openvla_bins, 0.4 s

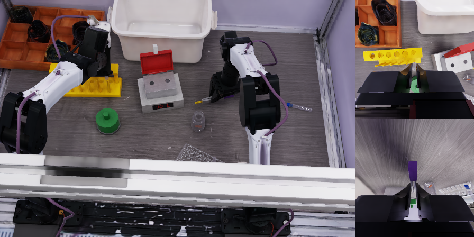R 123 -70 1470, -8 53 85, 28 83 -49, 12. L -234 -165 1400, 6 -26 96, 100 6 -4, 10. Camera 1284, 0 -50 -87

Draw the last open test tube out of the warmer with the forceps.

128 128 128 128 128 128 0 128 131 135 125 128 130 0
